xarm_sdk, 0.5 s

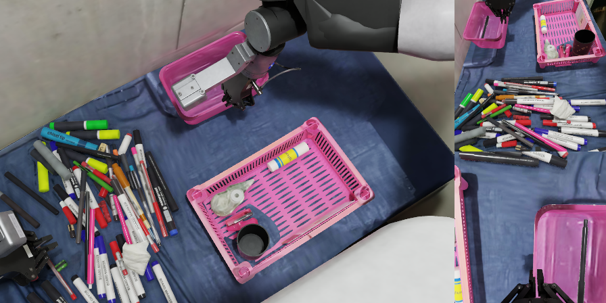R 465 -168 103, 15 20 -97, 99 -6 14, 2. L 377 227 168, 12 -62 -78, -99 1 -15, 6. Camera 124 51 900, 30 -19 -94, -54 -84 0
right.set_servo_cartesian([464.8, -167.7, 102.6, 171.5, -11.7, 88.1])
right.set_gripper_position(20)
left.set_servo_cartesian([376.5, 226.5, 168.2, -168.8, -37.5, -97.3])
left.set_gripper_position(78)

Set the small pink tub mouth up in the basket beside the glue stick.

right.set_servo_cartesian([397.9, -174.7, 116.3, 173.5, -11.9, 88.5])
right.set_gripper_position(0)
left.set_servo_cartesian([376.5, 226.7, 168.2, -168.7, -37.5, -97.4])
left.set_gripper_position(67)
